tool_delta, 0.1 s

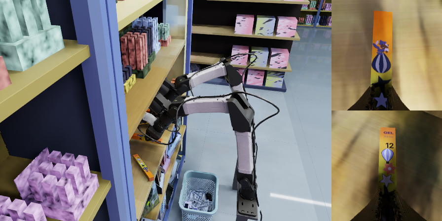R -82 754 1119, -65 75 -15, -22 1 98, 12. L -83 743 957, -55 81 19, 32 0 95, 13. Camera 783, 0 53 85, 100 0 0

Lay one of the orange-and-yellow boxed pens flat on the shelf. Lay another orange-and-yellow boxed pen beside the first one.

R501504504498501501488 L502501495499501501487
